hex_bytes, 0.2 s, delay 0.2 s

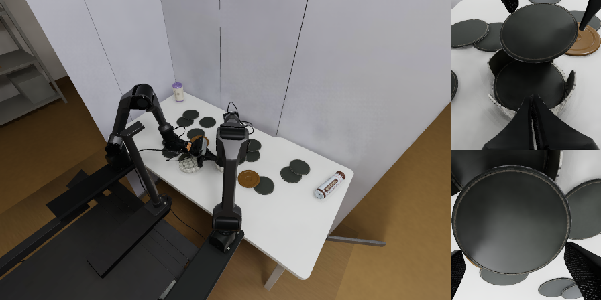R 74 810 683, 21 97 -15, 53 1 85, 98. L -51 842 709, 87 50 -2, -2 0 -100, 0. Camera 890, 0 74 67, 100 0 0

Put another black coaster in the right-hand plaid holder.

8367D27F48077EA7F231F800800800800800800FFF
